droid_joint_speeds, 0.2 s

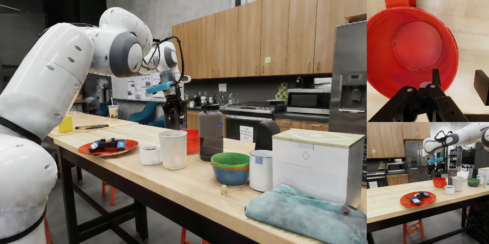R joints -6 34 24 -67 -21 96 28, 706 84 117, -2 -14 -99, 19 97 -14, 44. Camera -180 -481 282, 85 51 -15, 51 -86 -4

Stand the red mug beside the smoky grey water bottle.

[0.03, 0.01, -0.01, 0.09, 0.00, -0.07, -0.01, 0.04]
